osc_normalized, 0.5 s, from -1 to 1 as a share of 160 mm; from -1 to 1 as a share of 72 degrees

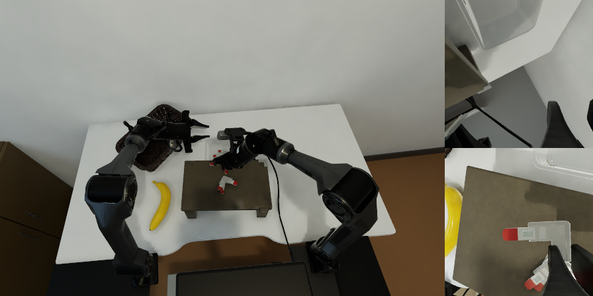R 285 -3 162, 15 39 -91, 22 -91 -35, 14. L 410 62 198, 25 -84 -48, 90 2 44, 29. Camera -108 25 924, 52 -2 -85, -7 -100 -2

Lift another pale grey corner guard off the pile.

[0.460, -0.063, -0.040, 0.256, 0.218, -0.590, 1.00, 0.020, -0.068, -0.042, 0.002, -0.010, -0.017, 0.41]
